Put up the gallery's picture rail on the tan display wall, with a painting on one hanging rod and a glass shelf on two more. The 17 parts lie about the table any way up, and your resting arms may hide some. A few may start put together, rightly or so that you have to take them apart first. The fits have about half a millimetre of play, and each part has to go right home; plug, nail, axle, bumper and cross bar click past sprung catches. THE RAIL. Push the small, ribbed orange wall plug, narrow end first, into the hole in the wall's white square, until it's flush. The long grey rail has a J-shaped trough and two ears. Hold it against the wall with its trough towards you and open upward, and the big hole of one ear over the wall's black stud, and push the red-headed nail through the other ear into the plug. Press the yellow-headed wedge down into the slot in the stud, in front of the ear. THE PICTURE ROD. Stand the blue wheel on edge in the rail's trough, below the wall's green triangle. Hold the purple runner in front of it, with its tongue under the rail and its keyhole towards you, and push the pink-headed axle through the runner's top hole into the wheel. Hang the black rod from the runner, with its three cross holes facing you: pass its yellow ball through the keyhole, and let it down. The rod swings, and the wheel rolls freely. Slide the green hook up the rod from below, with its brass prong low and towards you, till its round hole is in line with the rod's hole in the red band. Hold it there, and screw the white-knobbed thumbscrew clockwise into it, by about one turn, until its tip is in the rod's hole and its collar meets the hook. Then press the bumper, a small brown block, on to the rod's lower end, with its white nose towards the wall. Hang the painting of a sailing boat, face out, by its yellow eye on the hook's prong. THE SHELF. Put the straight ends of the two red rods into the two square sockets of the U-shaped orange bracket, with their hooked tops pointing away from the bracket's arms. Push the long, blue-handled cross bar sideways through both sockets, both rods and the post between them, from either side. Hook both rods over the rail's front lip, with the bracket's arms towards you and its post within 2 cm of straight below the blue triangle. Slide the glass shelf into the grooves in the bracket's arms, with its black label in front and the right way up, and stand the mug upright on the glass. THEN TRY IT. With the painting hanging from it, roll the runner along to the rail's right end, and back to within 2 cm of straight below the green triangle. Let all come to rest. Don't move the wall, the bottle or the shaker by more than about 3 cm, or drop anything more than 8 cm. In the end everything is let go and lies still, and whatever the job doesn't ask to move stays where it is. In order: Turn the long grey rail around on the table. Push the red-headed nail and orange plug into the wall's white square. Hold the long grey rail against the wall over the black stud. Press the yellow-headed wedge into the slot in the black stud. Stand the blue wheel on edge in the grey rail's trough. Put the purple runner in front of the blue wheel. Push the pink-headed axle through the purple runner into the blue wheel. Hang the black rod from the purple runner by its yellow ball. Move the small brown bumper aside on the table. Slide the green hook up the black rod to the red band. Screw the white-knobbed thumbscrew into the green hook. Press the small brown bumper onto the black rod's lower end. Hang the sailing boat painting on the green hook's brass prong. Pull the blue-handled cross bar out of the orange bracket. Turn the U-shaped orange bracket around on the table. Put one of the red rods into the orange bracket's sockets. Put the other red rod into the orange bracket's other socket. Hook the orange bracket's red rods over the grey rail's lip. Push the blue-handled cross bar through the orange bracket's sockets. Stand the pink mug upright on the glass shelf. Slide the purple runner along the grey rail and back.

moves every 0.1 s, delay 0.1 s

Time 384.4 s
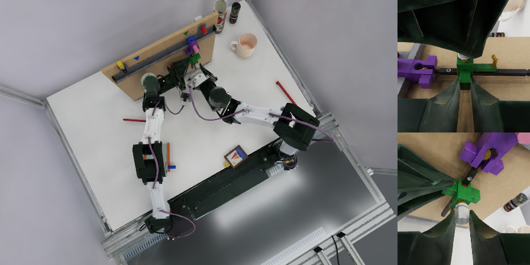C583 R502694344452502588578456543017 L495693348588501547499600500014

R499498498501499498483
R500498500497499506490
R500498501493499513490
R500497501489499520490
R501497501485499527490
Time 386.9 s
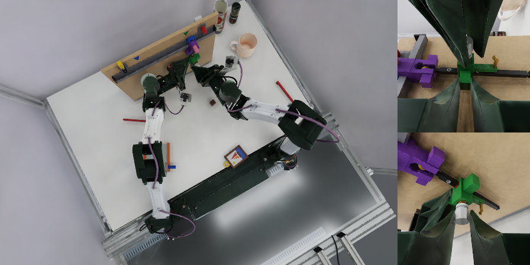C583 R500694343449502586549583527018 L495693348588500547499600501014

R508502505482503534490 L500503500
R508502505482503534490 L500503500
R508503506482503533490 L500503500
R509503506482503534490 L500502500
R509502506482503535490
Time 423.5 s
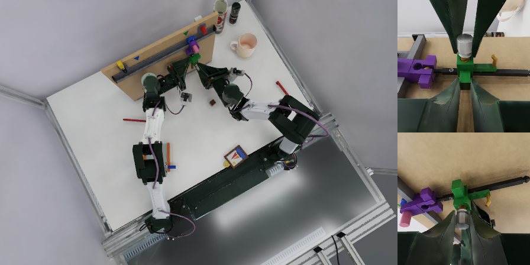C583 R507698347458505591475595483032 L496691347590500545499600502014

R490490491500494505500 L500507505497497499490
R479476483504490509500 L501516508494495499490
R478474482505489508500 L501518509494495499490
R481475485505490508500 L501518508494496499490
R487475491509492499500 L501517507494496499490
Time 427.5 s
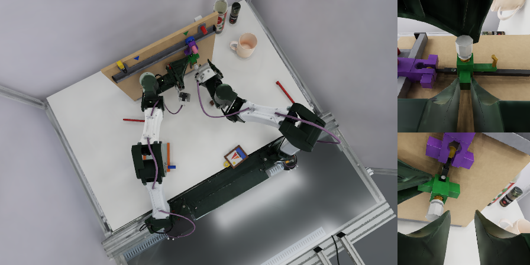C583 R509692346457500590583460540033 L494692348588501547499600499014

R479505490501492496500
R479505491500492497500
R480505491500492498500
R483505492499492499500
R486506493499493499500 L502500498
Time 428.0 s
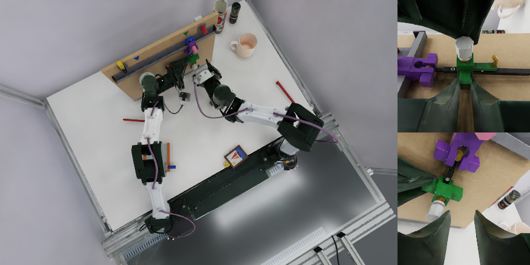C583 R507692346456500590582458540033 L494693348588501548499600499014

R487505493499493499500 L502499498
R488504494499494499500 L502497498
R489503495499494499500 L503496498
R490502495499495500500 L502494498
R492502496499495500500 L502494498503501500490
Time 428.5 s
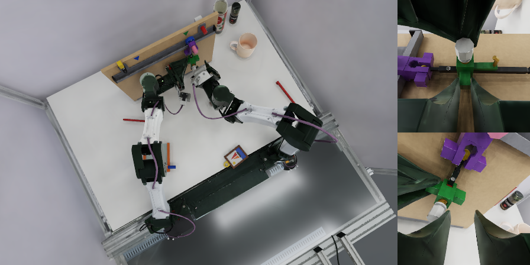C583 R506692345455500589581457541033 L494694348587502548499600497014

R493502496499496499500 L502494499503501500490
R494502496499496500500 L502494499503501500490
R494503497499496499500 L502493499503501500490
R494503497499497499500 L502493499503501500490
R495503497499497499500 L502494499503501500490
R495503497499497499500 L502494499503501500490
R495503497499497499500 L502494499503501500490
R495503497499497499500 L502493499503501500490
R495503497499497499500 L502494499503501501490
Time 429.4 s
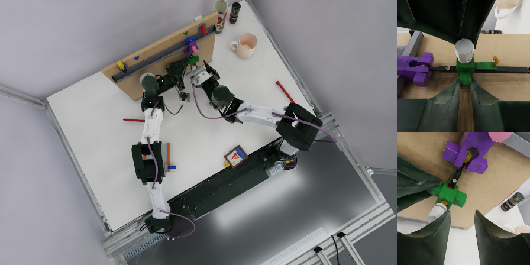C583 R505692345454500589580458542033 L494694348587502548500600496014

R495503497499497499500 L502494499503501501490
R495503497499497499500 L502494499503501501490
R495503497499497499500 L502494499503501501490
R498502498 L502494499503501501490
R501502500499498500500 L502494499503501501490
R504501499 L502494499503501501490
R507501499500499500500 L502494499503501500490
R509501495 L502494499
R512500491 L502494499503501501490
R512501491 L502495499
R512502489 L501496500
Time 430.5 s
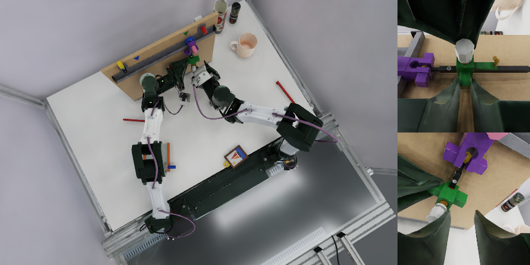C583 R505692344453500588580458543033 L494694348588501547500600498014

R511502489 L499496502
R510502487 L497497503
R510502487 L497497504500497500490
R509503486 L496497504500497500490
R509503485 L496497504500497500490
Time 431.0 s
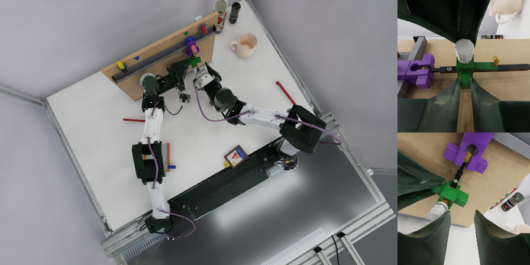C583 R506691342452499588580458544033 L495694347589501545499600499014

R508504486 L497497504500497500490
R508505488 L497497503
R508505491 L497497503
R509506493499502498500 L498497502
R511506495499503498500 L498498502
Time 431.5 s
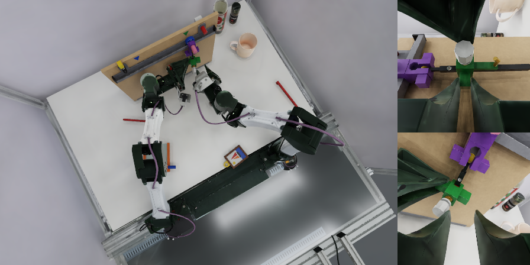C583 R505690340451499587580458544033 L495694348589501546499600499014

R511506496499503498500 L499498501
R511505498499503498500 L499497501
R510504501499504499500 L499498500
R512501506499506500500 L498498500
R518495515500510502500 L492498499
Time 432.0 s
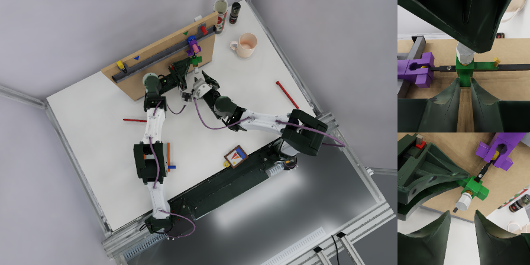C583 R503694334445502583575457550033 L497693348588501547499600500014

R518493515501510502500 L491498499
R516493514501509502500 L491498499
R513493511501507502500 L492498499
R507493506501504502500 L493498499
R502494502 L495499498
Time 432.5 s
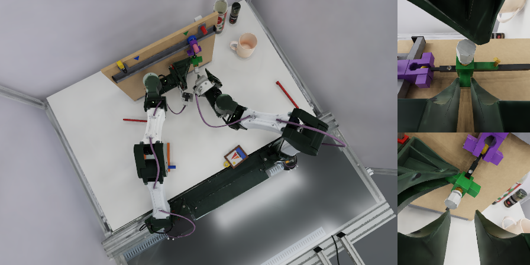C583 R507694337451502587578457545033 L497693348588501547499600500014

R499495500 L496499499
R498497499 L496499499
R498498499 L497499499
R498498499 L497499499
R498498499 L498499500
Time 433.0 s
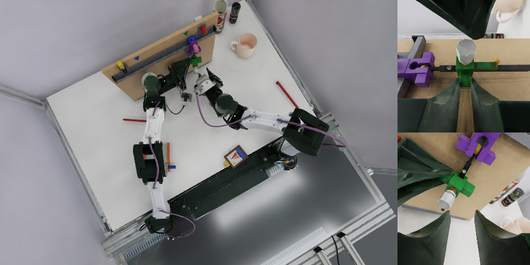C583 R508693337452501588579457544033 L496693348588501547499600499014

R498498499
R498498499 L499499500
R498498499
R498498499
R498499500
hold
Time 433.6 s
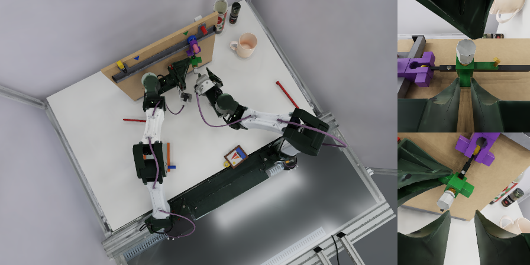C583 R507692337452501588579457544033 L496693348589501546499600499014

hold
hold
R498500500498500504529
R498501500495500509529
R497502501492500515520
R496502501489501519500
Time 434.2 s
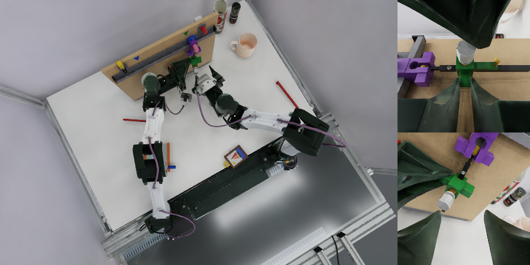C583 R507692337452500588581462544062 L496693348589501546499600499014

R495503501488501522500
R496503502487501523500
R496503503488501522500
R497503503489501520500
R497503503492501514500
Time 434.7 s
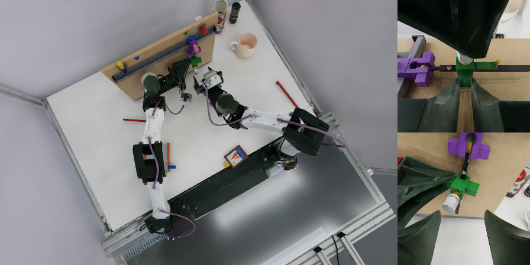C583 R506693337453500588588489547062 L496693348589501546499600499014

R498503503495500509500
R498503502497500504500
R499503503
R499504502
R500504503
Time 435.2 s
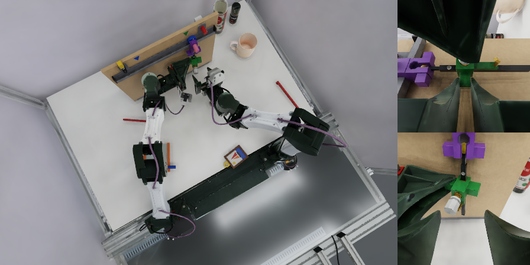C583 R505693337453499588588500547062 L496693348589501546499600499014

R500504502
R499504502
R499504501
R498503500
R499503501
R499503501
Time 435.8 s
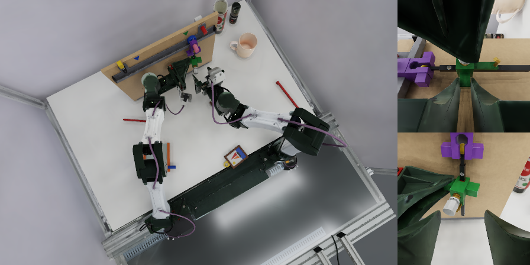C583 R505693337453499588588501547062 L496693348589501546499600499014

R499504500
R500504500
R500502500
hold
hold
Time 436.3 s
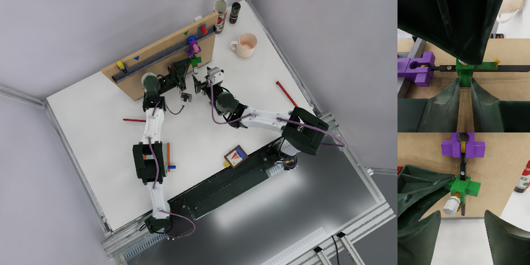C583 R505693338453500588588501547062 L496693348589501546499600499014

hold
R500501501
R499501502
R498501504
R497501506
R496502507
R496503507
R496502506
